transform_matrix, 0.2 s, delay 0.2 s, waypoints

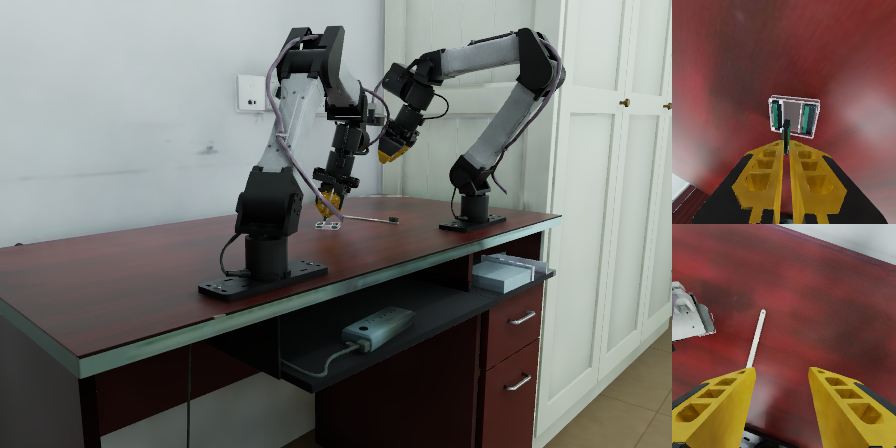R 223 -270 148, 44 17 -88, 35 -94 -1, 52. L 216 -47 40, 19 17 -97, -81 -54 -25, 4. Camera -597 810 232, 66 -72 -18, -74 -68 0
right matrix: 0.824 0.351 0.445 0.223 0.305 -0.936 0.174 -0.270 0.477 -0.008 -0.879 0.148; gripper: 0.052
left matrix: 0.563 -0.805 0.187 0.216 -0.825 -0.537 0.175 -0.047 -0.040 -0.252 -0.967 0.040; gripper: 0.004

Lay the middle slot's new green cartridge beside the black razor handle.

right matrix: 0.824 0.350 0.446 0.223 0.307 -0.937 0.167 -0.270 0.476 -0.001 -0.879 0.148
left matrix: 0.521 -0.695 0.495 0.178 -0.853 -0.412 0.319 0.053 -0.017 -0.589 -0.808 0.040; gripper: 0.000
